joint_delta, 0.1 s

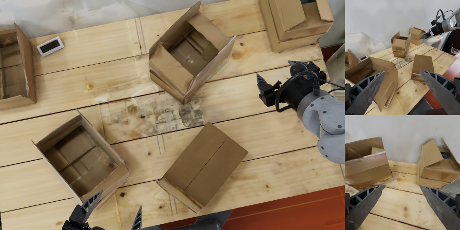R joints 0 -28 -62 -105 95 -26 -25, 427 -276 148, 77 15 -62, 19 -98 0, 78. L joints 165 -43 -88 -141 -15 2 8, 198 113 226, 73 -46 -51, -53 -85 0, 78. Camera 147 19 1071, 23 -5 -97, -20 -98 0

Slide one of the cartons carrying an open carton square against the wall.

R439442532562537478512500 L447495577534541510497500
